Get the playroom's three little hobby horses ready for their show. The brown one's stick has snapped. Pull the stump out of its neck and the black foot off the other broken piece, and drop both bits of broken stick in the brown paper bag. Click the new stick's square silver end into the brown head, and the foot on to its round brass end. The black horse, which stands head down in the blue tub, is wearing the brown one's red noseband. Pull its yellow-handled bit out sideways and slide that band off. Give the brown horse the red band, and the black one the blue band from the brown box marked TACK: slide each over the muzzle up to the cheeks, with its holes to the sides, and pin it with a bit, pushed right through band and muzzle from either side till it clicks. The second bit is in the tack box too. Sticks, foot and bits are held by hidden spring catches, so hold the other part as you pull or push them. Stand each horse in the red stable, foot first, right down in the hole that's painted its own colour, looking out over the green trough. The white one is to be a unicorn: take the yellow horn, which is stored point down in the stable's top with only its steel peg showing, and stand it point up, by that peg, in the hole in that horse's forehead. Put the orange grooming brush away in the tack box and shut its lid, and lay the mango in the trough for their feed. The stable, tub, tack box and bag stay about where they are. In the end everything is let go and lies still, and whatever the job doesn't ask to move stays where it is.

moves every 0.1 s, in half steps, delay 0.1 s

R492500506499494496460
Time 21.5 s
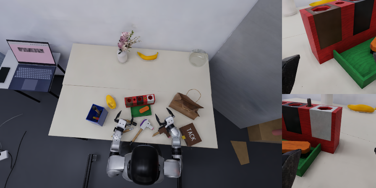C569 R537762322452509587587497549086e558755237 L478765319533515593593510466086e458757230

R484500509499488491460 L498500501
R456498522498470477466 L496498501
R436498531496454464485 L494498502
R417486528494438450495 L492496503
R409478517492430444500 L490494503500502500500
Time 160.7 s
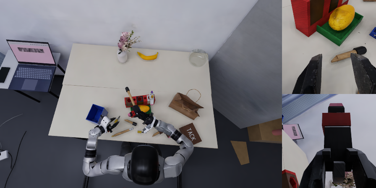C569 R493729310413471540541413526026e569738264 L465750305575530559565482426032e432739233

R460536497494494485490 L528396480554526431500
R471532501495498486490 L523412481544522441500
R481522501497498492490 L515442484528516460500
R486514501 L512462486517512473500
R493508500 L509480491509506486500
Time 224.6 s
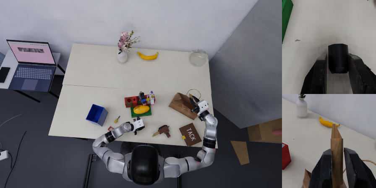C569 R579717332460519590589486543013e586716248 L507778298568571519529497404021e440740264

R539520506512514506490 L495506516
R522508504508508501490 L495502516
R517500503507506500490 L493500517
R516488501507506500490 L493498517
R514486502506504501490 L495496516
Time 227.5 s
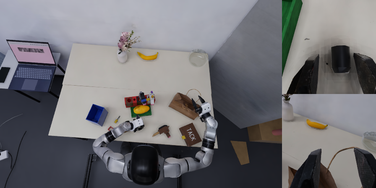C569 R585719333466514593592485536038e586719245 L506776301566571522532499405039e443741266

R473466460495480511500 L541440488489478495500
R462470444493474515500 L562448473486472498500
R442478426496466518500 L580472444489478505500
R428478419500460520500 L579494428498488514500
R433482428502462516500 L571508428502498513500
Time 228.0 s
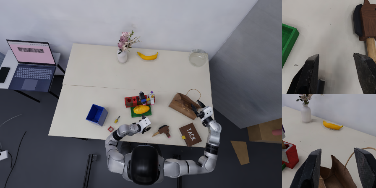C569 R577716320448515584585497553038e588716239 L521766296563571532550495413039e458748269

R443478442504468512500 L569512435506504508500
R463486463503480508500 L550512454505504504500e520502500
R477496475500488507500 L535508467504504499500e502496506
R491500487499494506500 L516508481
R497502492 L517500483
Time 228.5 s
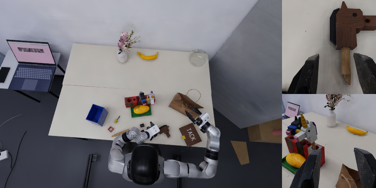C569 R569713313435510576576499565038e588716234 L530767289560572535550501413039e467751269

R500506497 L509500489
R502504499 L506500488
R502506499 L506500488
R502506499 L506500488
R502506499 L504500492
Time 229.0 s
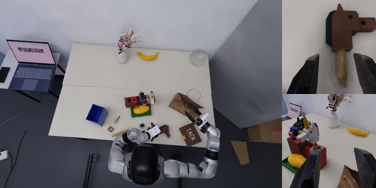C569 R569712312435509575576500565038e588716234 L531767288561572535549501413039e467751269

R502506499 L504500495
R502504499
hold
hold
hold
L508518504499500498527
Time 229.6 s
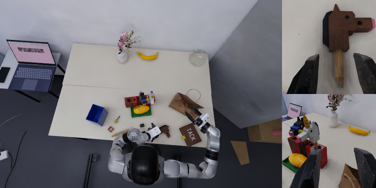C569 R569713312435510575576501565038e588716234 L531767287561572534548500412039e467751268

L519534509499502496527
L530548520502500496515
L536556529
L533548525
L528536522
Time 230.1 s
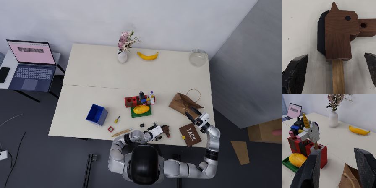C569 R569713312435510575576501565038e588716234 L537777290563570533547498412066e467751268

L521522515
L512514513
L504506509
L502500506
L502498506
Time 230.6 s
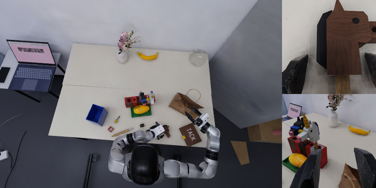C569 R569713312435510575576501565038e588716234 L540780291563570533548498412066e469751269

L502498506
L501498504
hold
hold
L501498502500500500460
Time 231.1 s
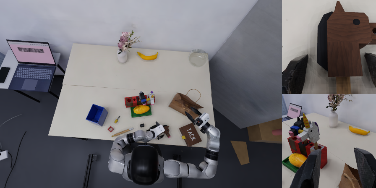C569 R569713312435510575576501565038e588716234 L540780292563570533548499412066e469751269

L501498502500500500460
L498500501500500500460
L498500501500500500460
L498500501500500500460
L498500501500500500460
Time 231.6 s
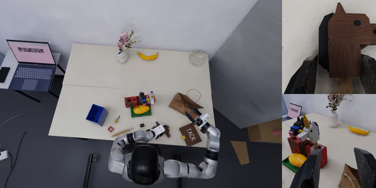C569 R569713312435510575576501565038e588716234 L540780292563570533548499412043e469751269

hold
hold
hold
hold
R496498501504500492500 L500494500
R491496501508500484500 L500488500
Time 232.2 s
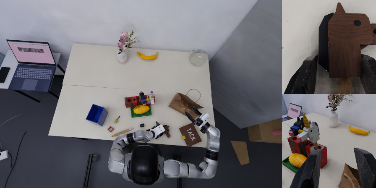C569 R569713312435510575576501565038e588716233 L540780292563570533548499412043e469750269

R474490504522500459500 L499466506500498497490
R463482507534500438500 L501446509497498492490
R449476505550500422500 L500422527495492484490
R444472504559500415500 L496412542493488480490
R441476491574500424500 L496404560492484471490
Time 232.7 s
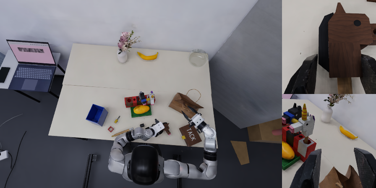C569 R561710313441517579566455559038e587718231 L538769298564567537553496415043e470748272

R442480478582498436500 L497402567489482468490
R449490458590504467500 L497402571491480467490
R456498443593508489500 L501400569489478468490
R468516432589518517500 L514396557492482469490
R472526427584524530500 L524394547493486470490
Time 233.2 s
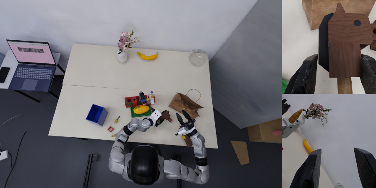C569 R555709305453474584559420509038e578734224 L539747313572553545562480424043e473742278

R473536443572536524500 L533392538497490472490
R470540462563546511500 L541392532499494471490
R467536502545552477500e390566523 L541394532502498469490
R464528529534556451500e417546543 L539394536505500469490
R462516553519552424500 L531396549509500464490
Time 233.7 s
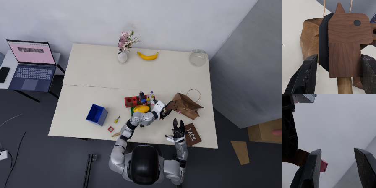C569 R553716300483436575551429451038e557754223 L547723320580536548559469425043e480732284

R464514566513548412500 L524400560510502463490
R467506564508538415500 L514418557510502466490
R471506556505528425500 L506432555509498471490
R476504535502516449500 L501456536505500479490
R478502521504508468500 L500468524505500486490
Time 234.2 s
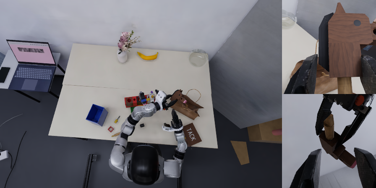C569 R549717313470445578490421440038e556756233 L551707330587514548549461422043e481725287

R480500507502502486500 L499480513504500492490
R481496501503498493500 L500486507
R480494497503494498500 L500488503
R480494497503494498500 L500490500
R480494497502494499500 L500492500
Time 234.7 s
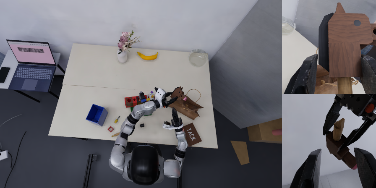C569 R550718314469447579483421441038e557756235 L551706332587511548548460422043e481723287

R480494497502494499500 L500492500
R482494496503494500500 L501492502
R489496498 L500494500
R494498499
hold
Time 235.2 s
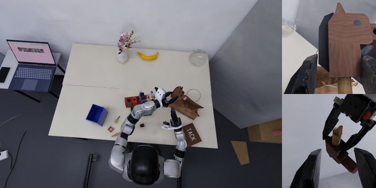C569 R547718314467447578484422440038e557756236 L551705332587510548548460422043e481723288

hold
hold
R494492512505494511492
R486484525512488523492
R483478537512490523495
R483476542506492518500
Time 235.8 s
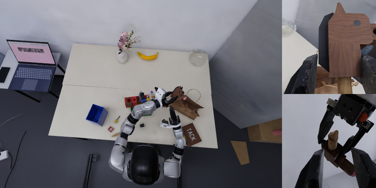C569 R545714318469438572495425434031e556756240 L551705332587510548548460422043e481723288

R487478534501496509500
R491484529
R494490519
R495494514
R499498508
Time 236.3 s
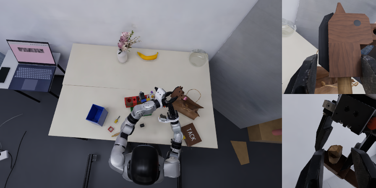C569 R543710323469437571498426433031e554756247 L551705332587510548548461422043e481723288

R499500506
hold
hold
hold
R501498502500500500470
R500500500500500500470
